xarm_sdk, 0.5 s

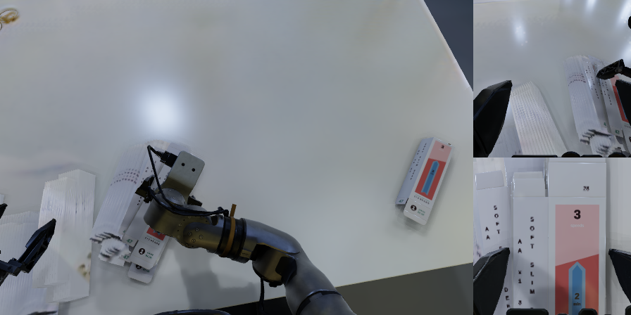R 306 82 31, 50 10 -86, -46 -81 -36, 82. L 232 273 184, 87 -38 -30, -38 -92 5, 82. Camera 88 -28 653, 41 -5 -91, -11 -99 0
right.set_servo_cartesian([305.8, 81.9, 31.2, -157.2, -20.9, -38.2])
right.set_gripper_position(850)
left.set_servo_cartesian([232.4, 273.2, 183.9, 169.7, -72.1, -12.8])
left.set_gripper_position(850)

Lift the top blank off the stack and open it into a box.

right.set_servo_cartesian([307.2, 80.0, 32.8, -157.3, -21.3, -38.5])
right.set_gripper_position(737)
left.set_servo_cartesian([232.4, 273.1, 184.0, 169.8, -72.2, -12.9])
